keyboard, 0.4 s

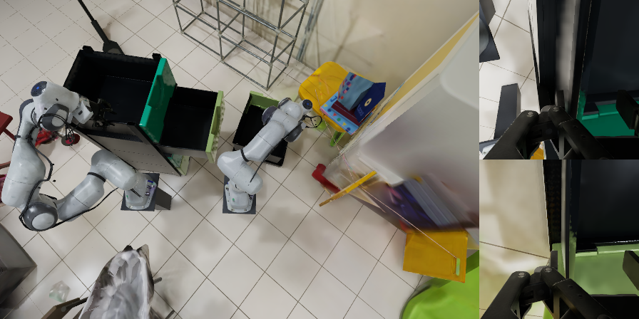R 408 1641 891, -4 97 23, -95 -12 30, 68. L -632 1069 576, 30 94 13, 12 -17 98, 56. Camera 1944, 0 95 32, 100 0 0

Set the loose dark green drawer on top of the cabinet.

L> a1 r82 s8 i6 l1 z12
